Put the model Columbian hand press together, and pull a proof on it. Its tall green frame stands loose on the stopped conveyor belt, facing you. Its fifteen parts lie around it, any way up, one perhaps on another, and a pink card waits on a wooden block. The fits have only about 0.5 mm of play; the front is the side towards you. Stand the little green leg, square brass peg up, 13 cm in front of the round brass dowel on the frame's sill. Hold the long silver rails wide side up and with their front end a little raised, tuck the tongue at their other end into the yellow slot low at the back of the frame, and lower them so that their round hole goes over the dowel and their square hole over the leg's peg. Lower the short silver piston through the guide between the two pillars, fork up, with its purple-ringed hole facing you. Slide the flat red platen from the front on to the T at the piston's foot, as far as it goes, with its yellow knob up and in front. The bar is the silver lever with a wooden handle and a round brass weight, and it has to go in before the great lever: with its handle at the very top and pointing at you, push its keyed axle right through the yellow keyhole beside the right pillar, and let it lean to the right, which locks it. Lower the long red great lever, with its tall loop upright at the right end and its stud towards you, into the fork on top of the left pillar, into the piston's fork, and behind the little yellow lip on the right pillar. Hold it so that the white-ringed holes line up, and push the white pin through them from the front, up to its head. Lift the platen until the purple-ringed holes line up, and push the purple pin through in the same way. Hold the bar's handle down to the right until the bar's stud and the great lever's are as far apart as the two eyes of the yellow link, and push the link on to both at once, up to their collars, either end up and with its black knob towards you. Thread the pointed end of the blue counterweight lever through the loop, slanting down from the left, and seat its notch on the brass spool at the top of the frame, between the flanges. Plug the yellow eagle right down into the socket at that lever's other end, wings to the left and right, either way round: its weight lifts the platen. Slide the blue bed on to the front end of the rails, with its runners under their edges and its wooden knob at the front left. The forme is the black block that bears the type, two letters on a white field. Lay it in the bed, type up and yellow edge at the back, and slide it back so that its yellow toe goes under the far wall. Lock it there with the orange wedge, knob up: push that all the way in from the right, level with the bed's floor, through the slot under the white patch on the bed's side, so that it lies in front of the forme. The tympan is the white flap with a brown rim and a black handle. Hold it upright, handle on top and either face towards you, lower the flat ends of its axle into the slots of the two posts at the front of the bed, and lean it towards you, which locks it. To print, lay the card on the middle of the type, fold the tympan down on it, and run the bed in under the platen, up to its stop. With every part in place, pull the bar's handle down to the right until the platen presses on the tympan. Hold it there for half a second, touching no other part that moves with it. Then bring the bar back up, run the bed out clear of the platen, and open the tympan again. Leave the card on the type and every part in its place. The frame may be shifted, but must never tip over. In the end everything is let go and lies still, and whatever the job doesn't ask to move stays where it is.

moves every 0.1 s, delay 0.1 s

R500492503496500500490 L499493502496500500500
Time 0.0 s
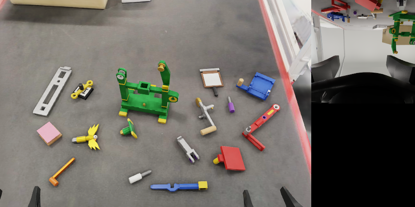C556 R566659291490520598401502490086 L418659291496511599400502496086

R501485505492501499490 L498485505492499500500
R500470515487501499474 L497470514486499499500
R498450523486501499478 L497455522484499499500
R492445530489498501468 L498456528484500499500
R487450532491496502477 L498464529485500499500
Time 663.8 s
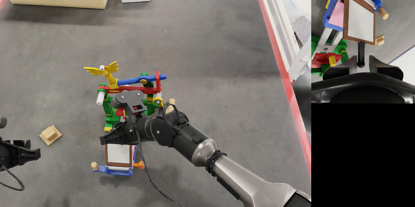C556 R473658329442576528425462446021 L418644313497574567400500496041

hold
hold
R500499501501500500495
R500499501501500500495
R500499501501500500495
R500500500500500500495
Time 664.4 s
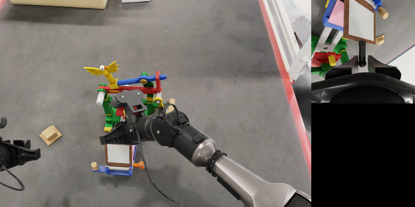C556 R473657329442576528425463445016 L418644313497574567400500496041

R501500500500500500495
R501500500500500500495
R501500500500500500495
R500500500500500500495
R500500500500500500509
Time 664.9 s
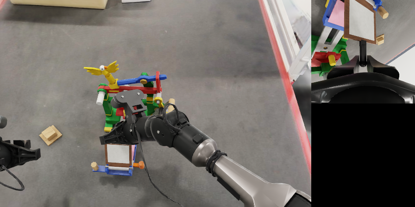C556 R473657329441576528425463445014 L418644313497574567400500496041

hold
hold
hold
R499508503499504500500
R498515505498507500500
R498517511498514501500
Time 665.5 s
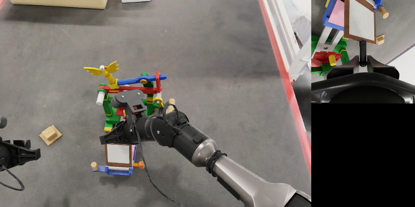C556 R474658330442576530424462448014 L418644313497574567400500496041

R498519516499519502500
R497517519500520502500
R497515520501520501500
R499517517500518498500
R501519515500518496500
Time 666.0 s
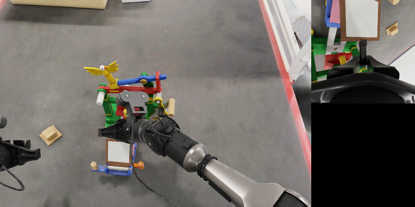C556 R474662336449575543414460468014 L418644313497574567400500496041

R503520516502518492500
R506522517503519490500
R506521515504516488500
R507519512504514488500
R508517511504512487500
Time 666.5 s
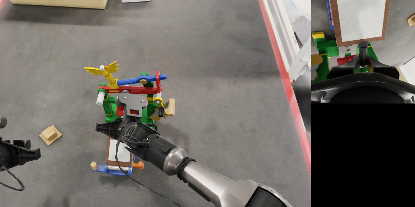C556 R475669341467578554406468490014 L418644313497574567400500496041

R509516510504511487500
R509518509504510485500
R508519508505510484500
R508518507505508484500
R509516506505507486500
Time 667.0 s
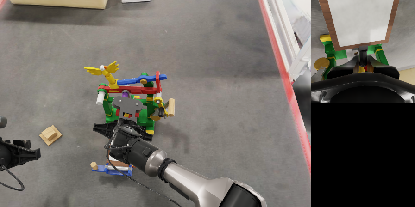C556 R475676344484580558402479502014 L418644313497574567400500496041

R509509505504505488500
R507506503504503489500
R506505502504502490500
R505506502505502490500
R505506502505502489500
